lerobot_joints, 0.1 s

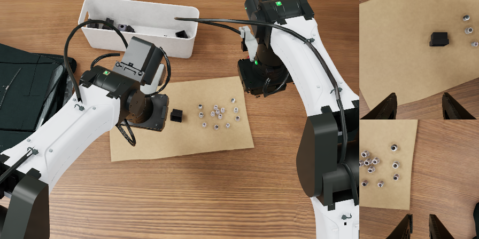R joints 13 133 121 -79 0 -1, 437 -156 114, -1 -1 -100, 22 -98 0, 18. L joints -25 108 80 -44 1 -14, 381 73 116, 28 -15 -95, -20 -97 10, 42. Camera 6 -7 910, 42 2 -91, 1 -100 -2
{"right_j1.pos": 12.8, "right_j2.pos": 132.5, "right_j3.pos": 120.6, "right_j4.pos": -78.8, "right_j5.pos": -0.3, "right_j6.pos": -0.7, "right_grip.pos": 20, "left_j1.pos": -25.4, "left_j2.pos": 107.6, "left_j3.pos": 80.0, "left_j4.pos": -44.3, "left_j5.pos": 1.2, "left_j6.pos": -13.7, "left_grip.pos": 46}

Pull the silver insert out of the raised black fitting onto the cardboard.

{"done": true}
